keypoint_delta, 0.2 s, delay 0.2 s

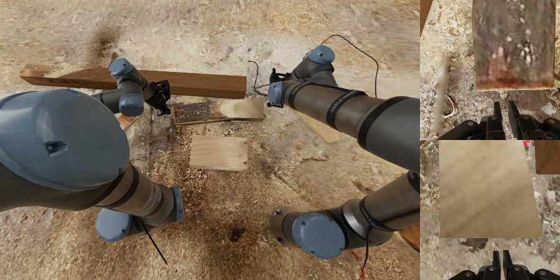R 290 705 470, -26 97 2, 10 0 100, 8. L -232 705 437, 26 96 4, 19 -1 -98, 13. Camera 769, -2 93 37, 100 2 0

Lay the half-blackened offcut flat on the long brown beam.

R494512498501501508500501492 L504512501498499512503499486
